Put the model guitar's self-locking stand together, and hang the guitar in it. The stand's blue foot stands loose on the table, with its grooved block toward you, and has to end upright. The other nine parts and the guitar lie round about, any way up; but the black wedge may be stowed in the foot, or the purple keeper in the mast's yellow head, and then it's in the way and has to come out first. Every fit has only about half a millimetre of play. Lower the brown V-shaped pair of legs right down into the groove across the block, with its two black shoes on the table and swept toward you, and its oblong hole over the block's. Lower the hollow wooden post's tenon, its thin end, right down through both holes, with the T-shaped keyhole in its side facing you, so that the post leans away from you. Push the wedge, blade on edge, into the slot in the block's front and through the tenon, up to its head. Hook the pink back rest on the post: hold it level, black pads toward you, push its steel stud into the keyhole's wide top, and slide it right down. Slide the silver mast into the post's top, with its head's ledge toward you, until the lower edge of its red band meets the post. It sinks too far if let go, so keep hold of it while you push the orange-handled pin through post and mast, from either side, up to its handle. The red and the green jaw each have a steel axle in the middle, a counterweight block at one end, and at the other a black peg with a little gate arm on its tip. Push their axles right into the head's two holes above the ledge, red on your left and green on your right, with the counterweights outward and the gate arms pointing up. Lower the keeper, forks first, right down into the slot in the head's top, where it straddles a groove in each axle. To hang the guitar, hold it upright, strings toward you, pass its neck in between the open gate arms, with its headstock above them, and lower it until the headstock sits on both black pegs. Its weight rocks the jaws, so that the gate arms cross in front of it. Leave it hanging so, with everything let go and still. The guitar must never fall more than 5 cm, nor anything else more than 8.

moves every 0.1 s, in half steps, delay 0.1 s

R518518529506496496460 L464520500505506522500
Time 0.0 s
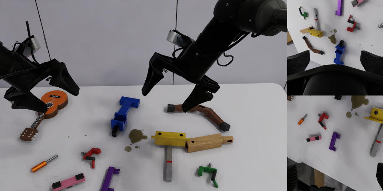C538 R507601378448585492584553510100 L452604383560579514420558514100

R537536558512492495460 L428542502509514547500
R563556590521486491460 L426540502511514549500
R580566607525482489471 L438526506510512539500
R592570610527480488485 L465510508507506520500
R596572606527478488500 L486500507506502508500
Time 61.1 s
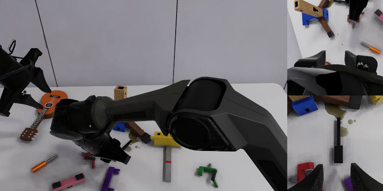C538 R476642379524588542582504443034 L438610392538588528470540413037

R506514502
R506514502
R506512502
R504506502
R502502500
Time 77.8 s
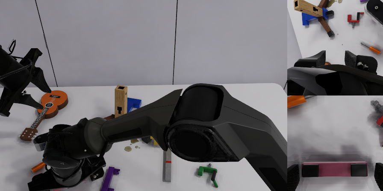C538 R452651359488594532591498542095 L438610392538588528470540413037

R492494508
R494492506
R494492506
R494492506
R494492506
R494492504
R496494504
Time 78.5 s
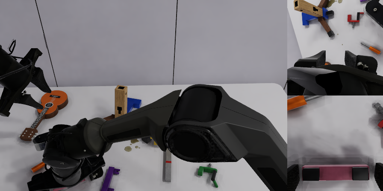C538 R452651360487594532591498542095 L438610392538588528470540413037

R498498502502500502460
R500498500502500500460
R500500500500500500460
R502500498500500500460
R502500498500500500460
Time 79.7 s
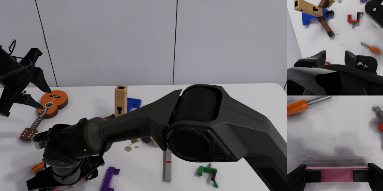C538 R451650360486593534591499541075 L438610392538588528470540413037

R512454509507488490490
R519444519513478485490
R536442536522458469490
R549442551533442456490
R560444562537432442490
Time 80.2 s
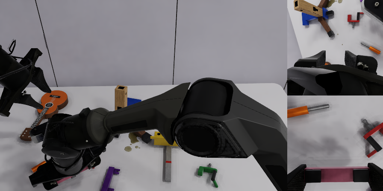C538 R455642364490591540580484557075 L438610392538588528470540413037

R568444566540428436490
R570438568538430432490
R568434568536432428490
R562436566532434426490
R556442561531436422490
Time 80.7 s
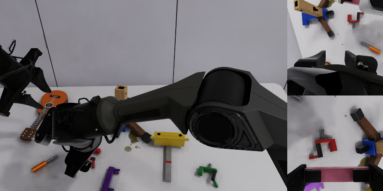C538 R468633375503581559534444576075 L438610392538588528470540413037

R545466557523436419490
R533486552517438417490
R523504547511440415490
R517516545509440412490
R513518545507442412490
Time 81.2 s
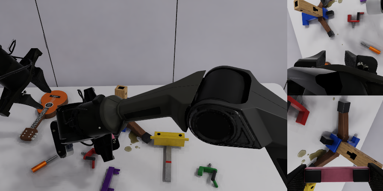C538 R476629386512568573464435567075 L438610392538588528470540413037

R513516545505444412490
R511514545503446410490
R511512545503448408490
R511510543503456416490
R511510543502462424490
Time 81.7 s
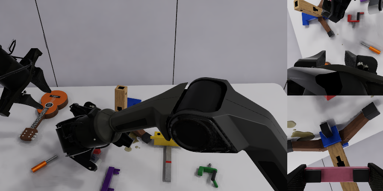C538 R479633395519556581409478536075 L438610392538588528470540413037

R511506543501476450490
R513504543502488470490
R510500533503496486490
R505500522502498492490
R501500512
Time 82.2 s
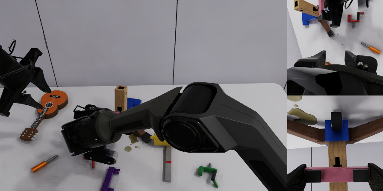C538 R482634402522551583404498526075 L438610392538588528470540413037

R498500506
R498500504
R498500504
R498500504
R498500504
hold
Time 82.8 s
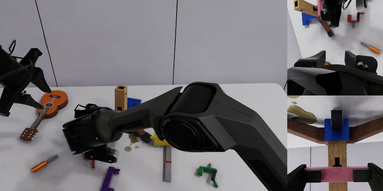C538 R482634403521551583403499526075 L438610392538588528470540413037

hold
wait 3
R506498500
R510498503
R510500505
R510500505
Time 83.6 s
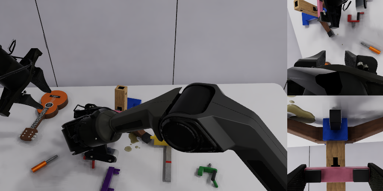C538 R482634403521550584403500525075 L438610392538588528470540413037

R506500504
R504500502
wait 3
R500500502
R502500504
R502500506
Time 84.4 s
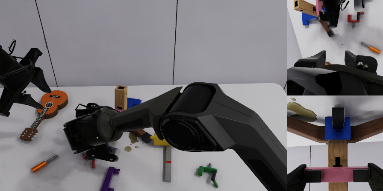C538 R482634404522550584403500526075 L438610392538588528470540413037

R500500504
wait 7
R500500502
R500500506
R500500506
R502500508
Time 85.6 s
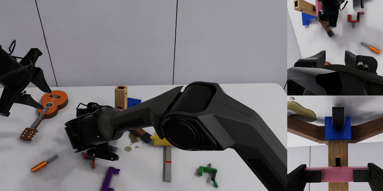C538 R483635405522551584403500525075 L438610392538588528470540413037

R502502508
R501502510
R500502508
R500502504
R500504502
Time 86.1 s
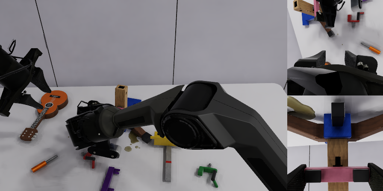C538 R483634406521550584403499525075 L438610392538588528470540413037

R500504502
R502506502
R502504502
R502504502
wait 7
R502498504502498502490
R503498510502496504490
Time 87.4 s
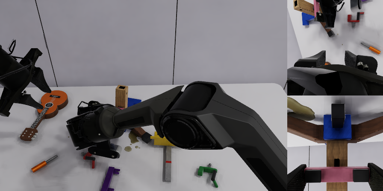C538 R483635407521550584403500525075 L438610392538588528470540413037

R503500510
R504498506
hold
R500496498
R500496498
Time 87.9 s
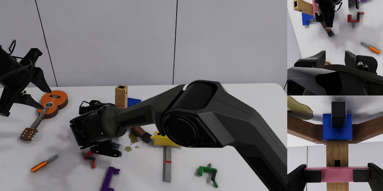C538 R483636408520550584403499523075 L438610392538588528470540413037

R500496500
R500494500
R500496500
hold
hold
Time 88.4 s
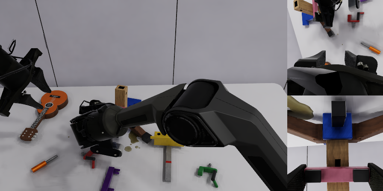C538 R483635408519550584403498523075 L438610392538588528470540413037

hold
R498502500
R498504500
R498508500
R498510500
R498512498
R496514498
R496516498
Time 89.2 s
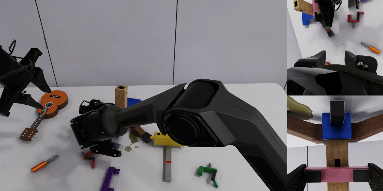C538 R483635408519550584403497524075 L438610392538588528470540413037

R498520498
R498522496
R498522496
R498522496
R500520496
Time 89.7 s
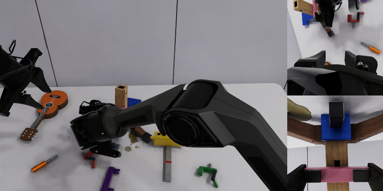C538 R483636408519550585403496524075 L438610392538588528470540413037

R500520498
R500520496
R500520496
R500518498
R500510498
hold
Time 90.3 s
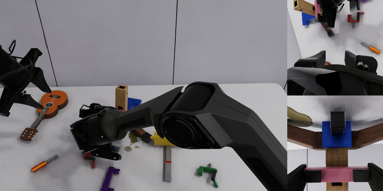C538 R483638408519550584403498523075 L438610392538588528470540413037

hold
hold
R500500500500500500521
R500498500500498500521
R500498500500500500517
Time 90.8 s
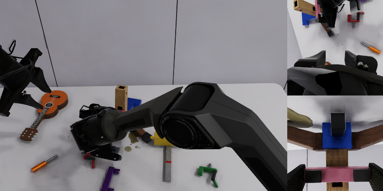C538 R483638408519550584403498523086 L438610392538588528470540413037

hold
hold
hold
R495474476500498498500
R491450451
R509406454501492490460
